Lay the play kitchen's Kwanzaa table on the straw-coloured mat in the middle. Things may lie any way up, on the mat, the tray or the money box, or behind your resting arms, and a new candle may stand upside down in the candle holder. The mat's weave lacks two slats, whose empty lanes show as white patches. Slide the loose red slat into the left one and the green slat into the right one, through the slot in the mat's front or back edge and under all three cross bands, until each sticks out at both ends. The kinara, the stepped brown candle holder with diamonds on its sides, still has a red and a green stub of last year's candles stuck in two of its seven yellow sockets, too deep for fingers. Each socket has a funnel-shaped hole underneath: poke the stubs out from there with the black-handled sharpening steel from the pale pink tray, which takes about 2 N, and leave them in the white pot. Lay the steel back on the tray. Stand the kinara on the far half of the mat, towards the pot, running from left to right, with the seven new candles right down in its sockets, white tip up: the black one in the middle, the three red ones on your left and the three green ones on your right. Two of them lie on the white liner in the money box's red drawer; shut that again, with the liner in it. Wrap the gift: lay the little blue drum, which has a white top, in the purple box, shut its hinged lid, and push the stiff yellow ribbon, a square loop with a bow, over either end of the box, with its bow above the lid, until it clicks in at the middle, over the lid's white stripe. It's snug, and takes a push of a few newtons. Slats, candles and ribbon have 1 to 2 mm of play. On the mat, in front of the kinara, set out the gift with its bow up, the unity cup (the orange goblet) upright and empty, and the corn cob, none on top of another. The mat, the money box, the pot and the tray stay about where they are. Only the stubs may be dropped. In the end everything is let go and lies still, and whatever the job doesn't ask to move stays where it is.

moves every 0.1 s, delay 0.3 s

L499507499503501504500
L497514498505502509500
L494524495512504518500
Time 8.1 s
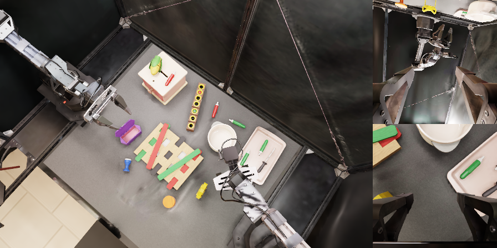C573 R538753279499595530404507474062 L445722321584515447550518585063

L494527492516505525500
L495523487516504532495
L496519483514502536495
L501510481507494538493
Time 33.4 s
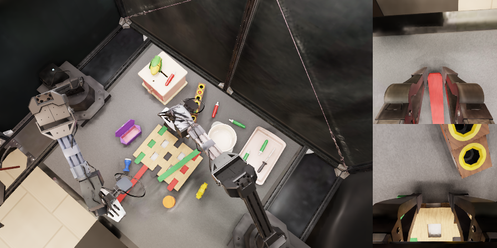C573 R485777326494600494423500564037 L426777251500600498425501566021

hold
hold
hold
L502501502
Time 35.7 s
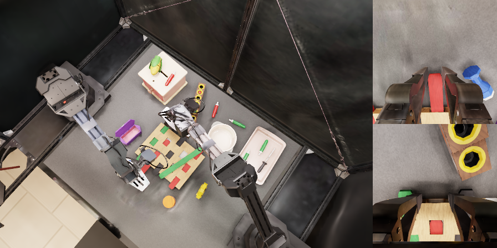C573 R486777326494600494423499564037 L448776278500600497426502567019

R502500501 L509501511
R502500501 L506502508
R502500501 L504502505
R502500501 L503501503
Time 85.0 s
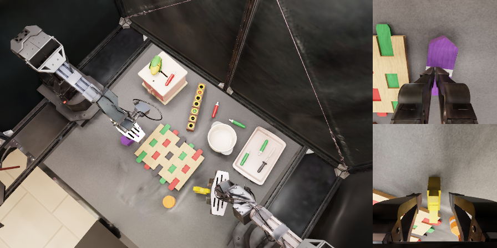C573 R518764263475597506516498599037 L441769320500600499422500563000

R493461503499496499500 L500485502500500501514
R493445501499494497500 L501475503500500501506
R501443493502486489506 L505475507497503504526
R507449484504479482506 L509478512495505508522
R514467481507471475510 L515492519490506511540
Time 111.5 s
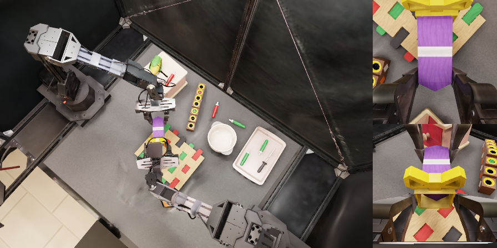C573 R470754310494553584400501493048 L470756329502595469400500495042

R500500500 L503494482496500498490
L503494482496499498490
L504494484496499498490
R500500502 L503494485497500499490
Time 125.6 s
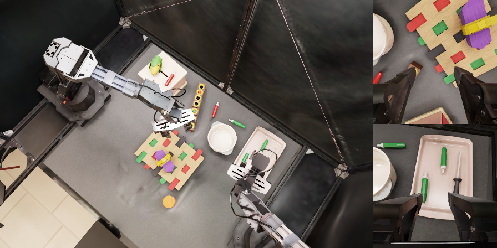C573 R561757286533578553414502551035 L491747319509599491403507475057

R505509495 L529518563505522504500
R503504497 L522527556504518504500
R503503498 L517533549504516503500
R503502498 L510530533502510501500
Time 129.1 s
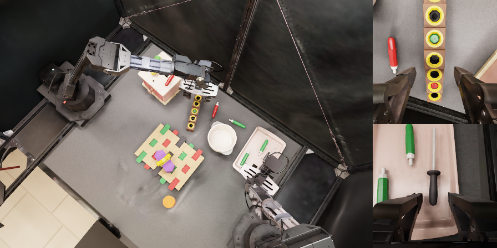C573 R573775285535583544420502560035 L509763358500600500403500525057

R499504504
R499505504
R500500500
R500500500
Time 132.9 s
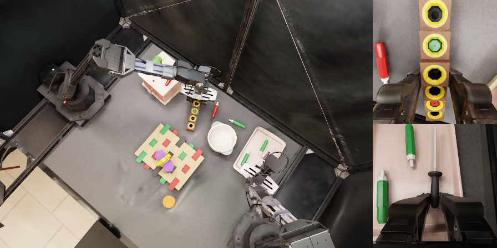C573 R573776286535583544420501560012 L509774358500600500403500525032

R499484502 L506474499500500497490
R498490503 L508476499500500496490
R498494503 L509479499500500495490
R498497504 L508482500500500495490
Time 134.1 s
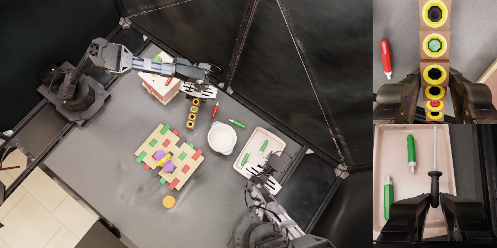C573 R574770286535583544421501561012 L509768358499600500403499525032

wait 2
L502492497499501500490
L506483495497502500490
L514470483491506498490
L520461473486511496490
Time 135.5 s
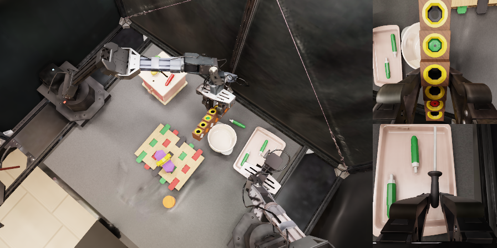C573 R573767286537582544418506558012 L528745332514587453427541555032

R482496481493481473490 L535507468472512469490
R484496483496480472490 L532517478475507471490
R483494487501479472490 L524523488483502479490
R483492490504478472490 L516523495489499487490
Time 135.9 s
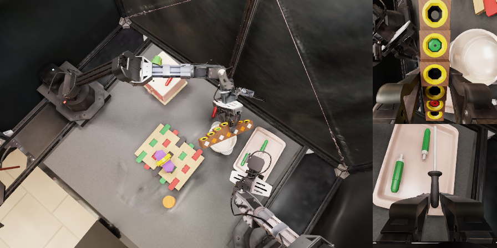C573 R566764280548576544414533538012 L540743315523558422465580549032

R482494492508476472490 L508514499493498494490
R481495494511475473490 L503509500495499499490
R483501496512478478490 L500509500497500502490
R487505498511482483490 L499508500
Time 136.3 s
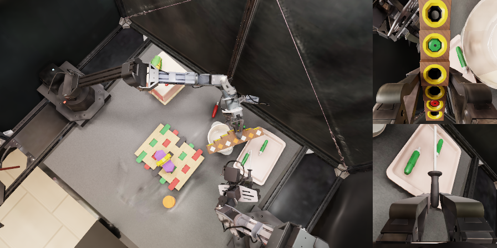C573 R556762276556555562423563514012 L548748311532536413490593535032

R494505502507489490490 L500503499
R498503506504494494490 L500503500
R501499509502498498490 L500502500
R502496511
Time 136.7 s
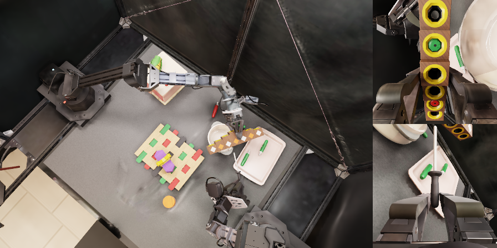C573 R549764275549536580436577505012 L548750311532536412489593534032

R503496510
R503495508
R503496504
R503497502
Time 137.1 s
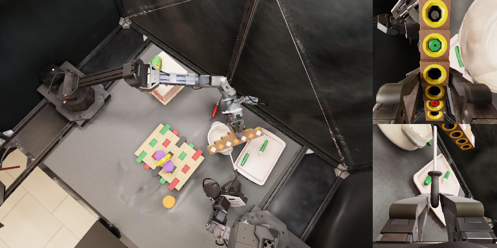C573 R548764278547534582437578503012 L548751311532535412488594533032

R504497501
R505497500
R505497500
R505497500
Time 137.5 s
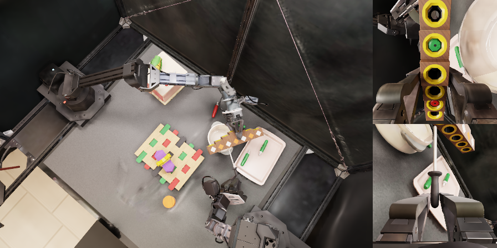C573 R548764279547534582437578504012 L548751311532535412488594533032

R505498500
R504499500
R502499500
R502500499
hold
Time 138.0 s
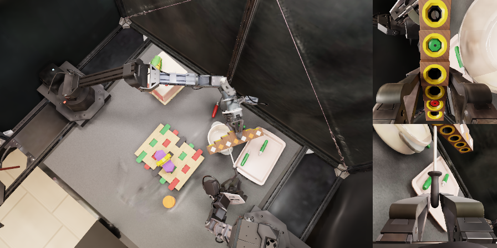C573 R548763279547533582437578505012 L548751311532535412488594533032

hold
hold
hold
hold
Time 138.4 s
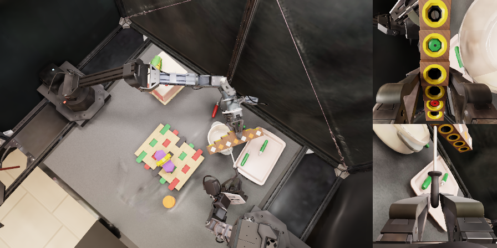C573 R549763279548533581437578505012 L548751311532535412488594533032

L501501501
L502502502
L504503502
L504502502
L503501502
L501501502
hold
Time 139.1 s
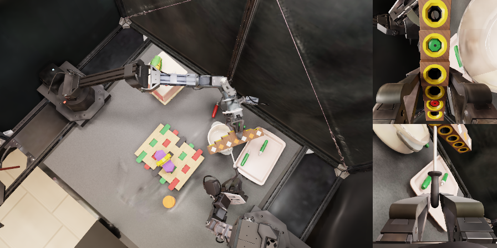C573 R549763279548533581437578505012 L549751311532534412489594533032

hold
R500499502
R499499504
R498498505
R497498506
R496498506
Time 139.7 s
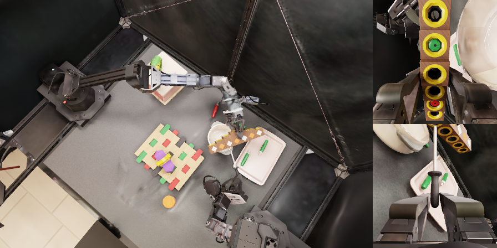C573 R549763279548533581437578505012 L549752312532534412489594533032

R496498506
R494498507
R494498506
R494498507
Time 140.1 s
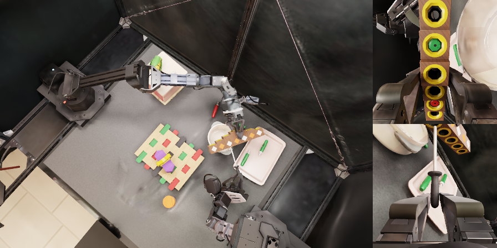C573 R549762280548533581438578505012 L549752312532535412489594533032

R494498507
R494497508
R494497507
R494497507
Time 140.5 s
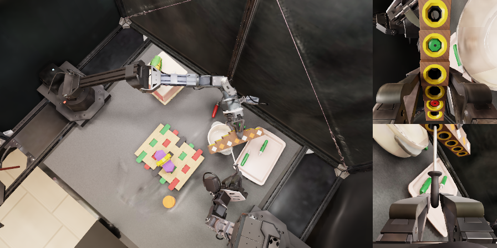C573 R549762282548533581438578505012 L549752312532535412489594533032

R493497508
R493497508
R494497508
R494497508
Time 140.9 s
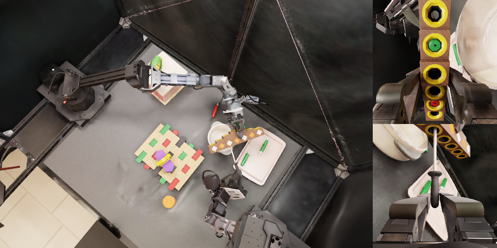C573 R548761284548533581438578505012 L549752312532535412488594533032

R494497508
R494497508
R493497508
R494497508
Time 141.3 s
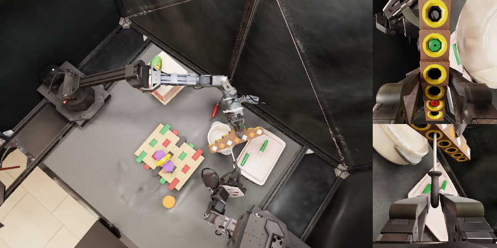C573 R547761285548533581438578505012 L549752313532535412488594533032

R494497508
R494497508
R494497509 L500500498
R493496509 L499500496
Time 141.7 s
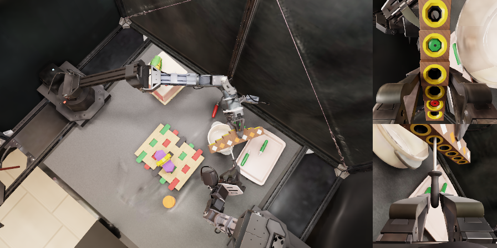C573 R547760287548533581438579505012 L550752313532535412488594533032

R493496509 L499499496
R493497509 L500499497
R493496509 L499499497
R494497508
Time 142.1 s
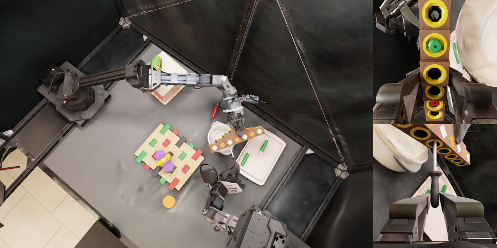C573 R546760289548533581438579505012 L550752313532535412488594533032

R494496508
R493497509
R494497507
R495498505
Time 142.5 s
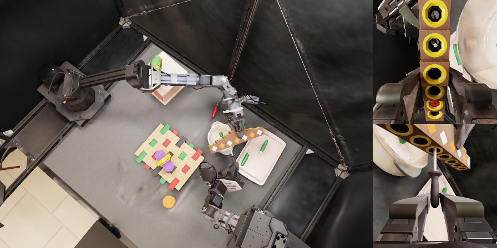C573 R545759291548533581438579505012 L549752312532535412488594533032

R495498504
R495498504
R495499504
R495499504
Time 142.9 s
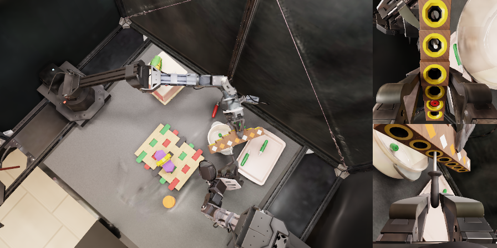C573 R545758292548533581438579505012 L549752312532535412488594533032

R496499503
R498499501
L501499502
L501500503
L501500503
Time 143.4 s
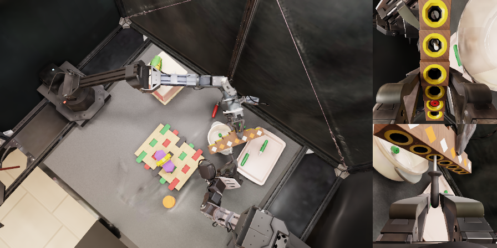C573 R544758293548533581438578505012 L549752312532535412488594533032

L501500503
L501500503
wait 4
R501502495
R503504490
R507508479
R511512470
R514513465
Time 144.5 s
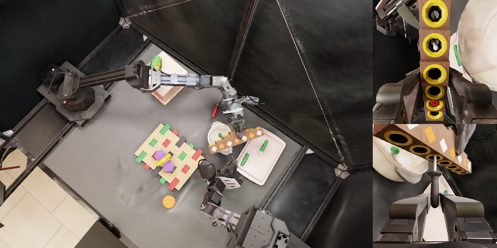C573 R544758292548533581437577506012 L549752312532535412488594533032

R516514463
R513509471
R511505479500500497490
R508502489 L497501499
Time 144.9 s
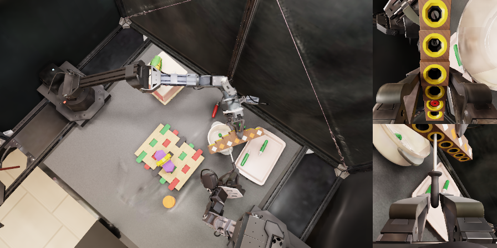C573 R546762283547534581435576506012 L549751312532535412489594533032

R505499496 L494501498
R505499498 L484498495
R505499499 L477490492
R504499500 L468487489
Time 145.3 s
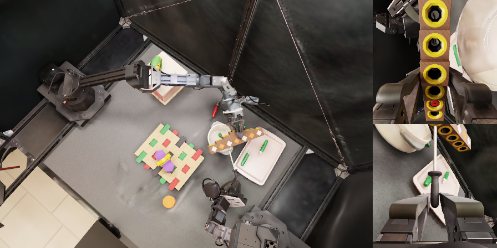C573 R547763277547534581436577506012 L549754312531535412487594533032

R503498502 L460489484
R502497505 L456491482
R501497508 L454492481
R500497508 L462494484
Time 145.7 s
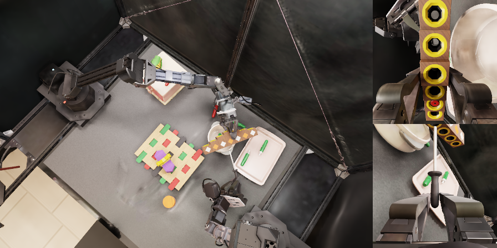C573 R548763277547533582436577505012 L542753312533535412488594533032

R500497507 L470495488
R501498504 L481497492
R501499502 L489498495
R502499501 L493498496
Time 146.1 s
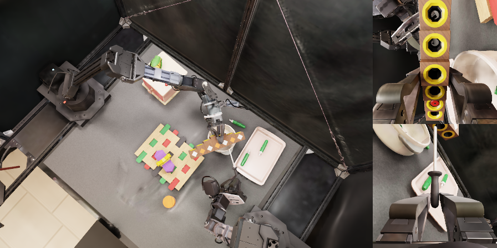C573 R547762279548533582437578505012 L529751307533535412488594533032

R502499501 L494498496
L494498496
L494498496
L494499496
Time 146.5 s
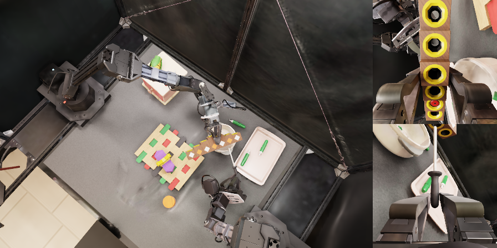C573 R547762280548533582437578505012 L528751307533535412488594533032

L496499497
L498500497
hold
hold
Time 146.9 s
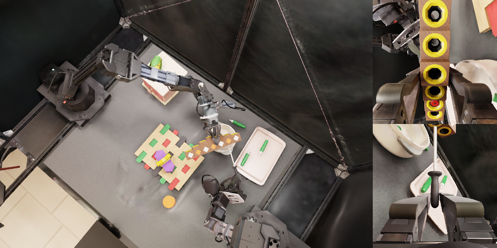C573 R547762280548533582437578506012 L526751306533535412488594533032

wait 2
R500500501
R499499502
R499499504
R498498505
R497498505
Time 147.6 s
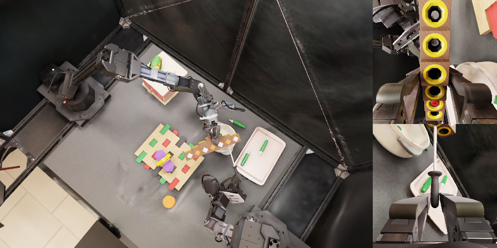C573 R547762280548533581438578505012 L526751306532535412488594533032

R496498505
R496498506
R495498505
R496498505
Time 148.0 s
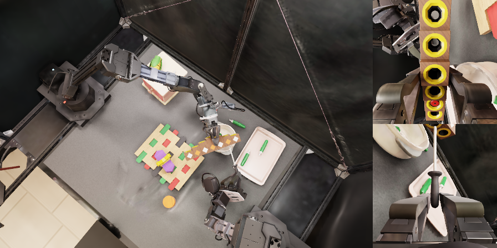C573 R548761281548533581438578505012 L526751306532535412488594533032

R495497506
R495497506
R496497506
R495497506
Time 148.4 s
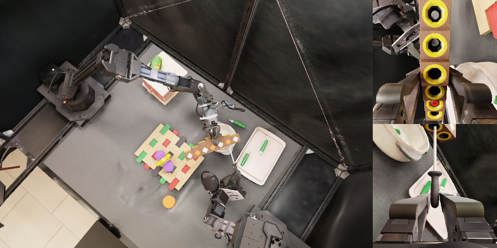C573 R547761283548533581438579505012 L526751306532535412488594533032

R495497507
R495497506
R496497506
R496497506
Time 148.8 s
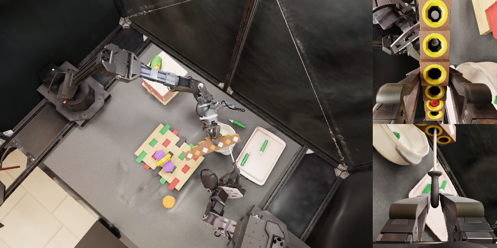C573 R546760285548533581438579505012 L526751306532535412488594533032

R495497507
R496497507
R496497507
R495497507
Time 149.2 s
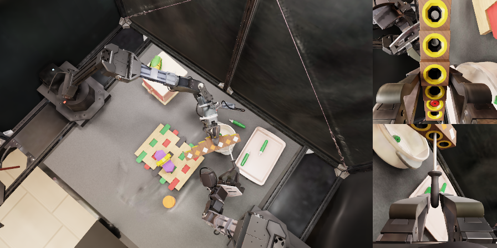C573 R546759286548532581439579505012 L526751306532535412488594533032

R495497508
R495497507
R495497507
R495497507
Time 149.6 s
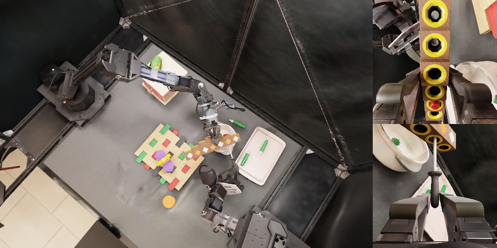C573 R545759288548532581439579505012 L526751306532535412488594533032

R495497507
R495497507
R495497507
R494497507
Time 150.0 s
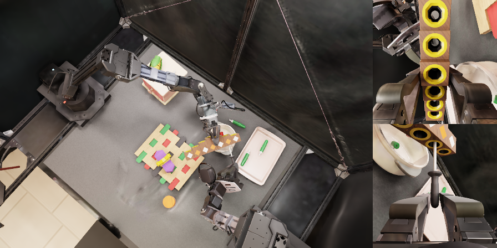C573 R545758290548532581439579505012 L526751306532535412488594533032

R495497507
R495497505
R496498503
R496498503
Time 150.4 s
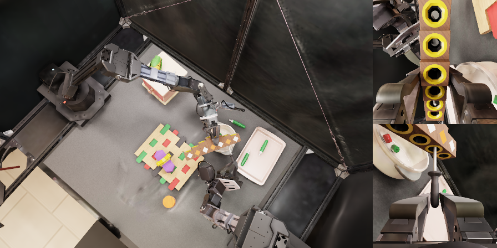C573 R544758291548532581439579505012 L526751306532535412488594533032

R496498503
R497498502
R497498502
R497499501
R498499501
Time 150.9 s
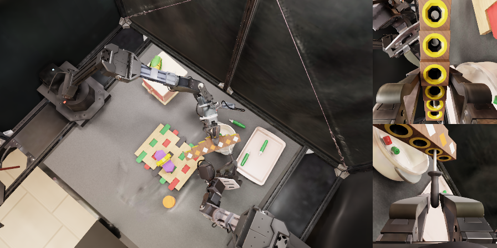C573 R544757292548532581439579505012 L526751306532535412488594533032

R498499501
hold
hold
R501501496
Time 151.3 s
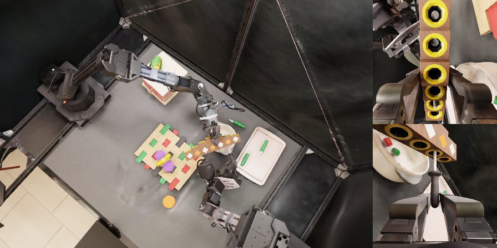C573 R543757292548533581438578506012 L526751306532535412488594533032

R503503491
R507507480
R511511470 L500500502
R517514465498502499490 L502500505
R521514464497504500490 L502499505
R526514472496512505490 L501500504
R529512480495518511490
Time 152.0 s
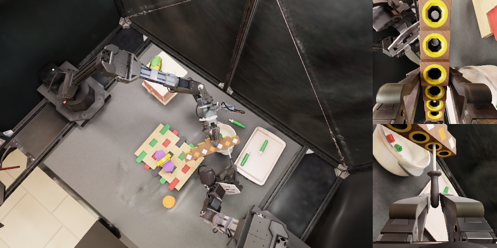C573 R544759287547533582435576507012 L525751304531535412489594533032

R531511490494527519490
R533511496494532524490
R529510501496535528490
R522509503499534529490
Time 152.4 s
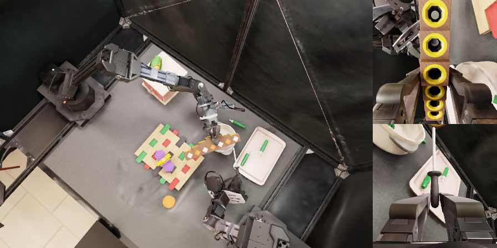C573 R550762279554541574429569513012 L526751306532535412488594533032

R518506507502533530490
R515505510504533531490
R514503514507531530490
R513503516509529528490
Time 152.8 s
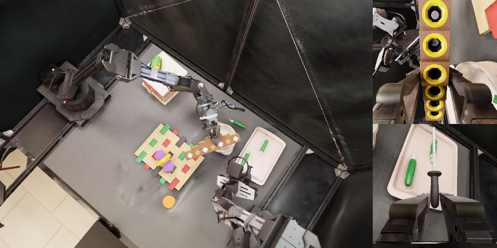C573 R560764281560565547421539547012 L526751306532535412488594533032

R510510513508521521490
R507515511506515515490
R502517505502507508490 L498491497500501500490
R501518501499503503490 L496484494501503500490
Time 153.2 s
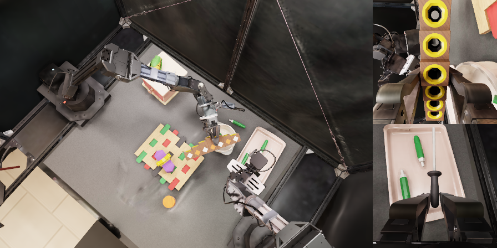C573 R565764286551578536432511573012 L526751306532535412488594533032

R500514498 L484472485507511498490
R500509497 L473463475513518495490
R500506497 L461466469521526492490
R501506497 L452475468527530491490
